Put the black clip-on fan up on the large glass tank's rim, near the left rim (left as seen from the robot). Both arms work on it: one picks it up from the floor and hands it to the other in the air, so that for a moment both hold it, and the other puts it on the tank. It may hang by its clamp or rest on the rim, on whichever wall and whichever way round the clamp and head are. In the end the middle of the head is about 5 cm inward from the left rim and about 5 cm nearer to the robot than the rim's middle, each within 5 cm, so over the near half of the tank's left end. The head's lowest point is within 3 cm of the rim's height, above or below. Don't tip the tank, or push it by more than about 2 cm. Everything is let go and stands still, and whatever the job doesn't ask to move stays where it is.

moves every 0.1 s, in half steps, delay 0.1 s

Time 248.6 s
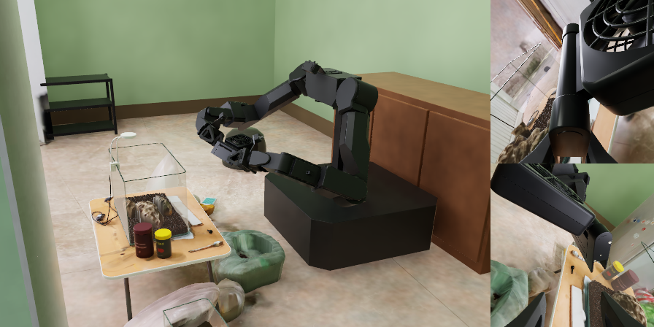C520 R469644703529517406429439466041e497638809 L485650661415515550548560564021e597664625

R485478560500528500500 L500474436501460498490
R493484538499516502500 L499472442503462499490
R502496518 L500472447500464500490
R508502503 L499472442500462500490
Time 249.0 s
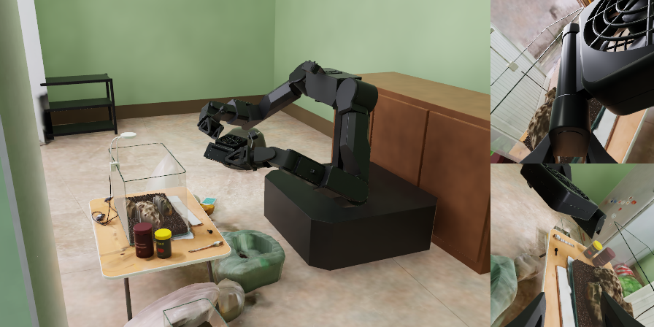C520 R466641711517518403425438476041e502639817 L483646649405519524531560574021e598667628

R508504503 L499472442500462500490
R508504503 L498474442501462498490
R506504502 L498472440499462497490
R506504502 L497468437498462499490
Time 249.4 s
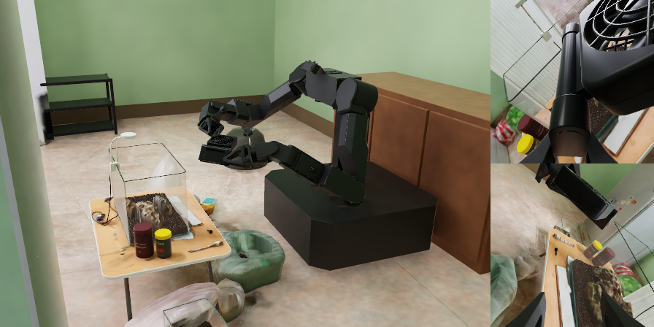C520 R467641711517518403425438476041e502639817 L482644639403524497512559579021e595669632

R505504504 L495458437499462504490
R505504504 L493458438499460504490
R506506502 L494464440498462499490
R506506502 L486470444500462500490
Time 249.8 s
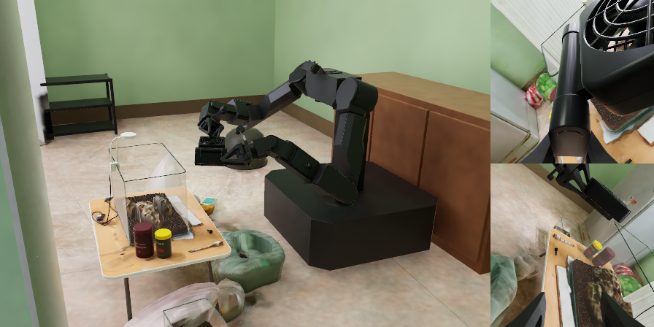C520 R467641711517518403425438476041e502639817 L480638628408525471492561579021e588670636

R505504504 L479478439500460500490
R506504502 L463502450501464496490
R506506502 L453514453500464494490
R506504502 L443526463503464492490
